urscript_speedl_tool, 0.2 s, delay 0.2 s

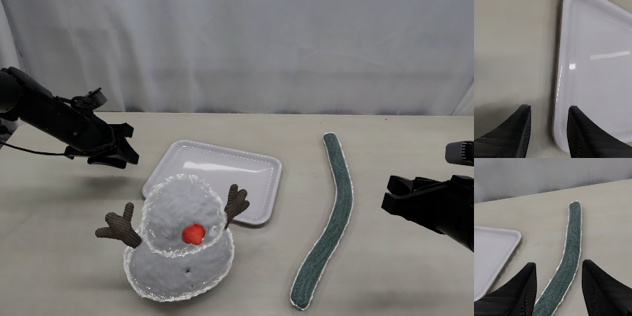R 257 326 320, -16 41 90, 98 17 9, 33. L -207 436 483, 53 80 26, 85 -50 -18, 27. Camera 498, 2 66 75, 100 -3 0

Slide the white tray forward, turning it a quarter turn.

speedl(in_tool([-0.001, 0.002, 0.000, -0.01, 0.01, -0.01]), a=5) # right
rq_move(167) # right
speedl(in_tool([0.027, 0.006, 0.019, -0.05, -0.05, 0.07]), a=5) # left
rq_move(188) # left
